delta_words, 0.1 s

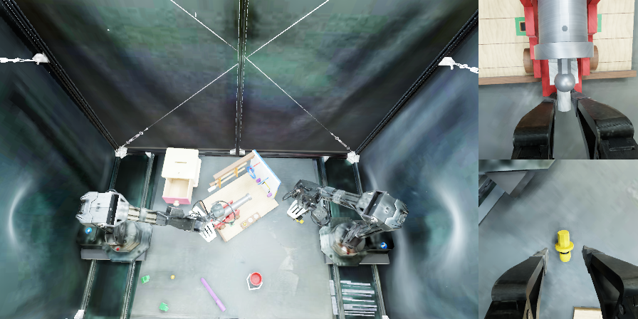R 307 1182 303, 23 93 -30, -74 -3 -67, 37. L -101 1201 267, 28 94 20, 58 0 -81, 13. Camera 1248, 2 90 44, 100 -2 0

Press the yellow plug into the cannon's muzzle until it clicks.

R left 7 down 7 away 1 tipnear 2 ccw 4 tipright 4 open 1 L tipaway 0 close 13
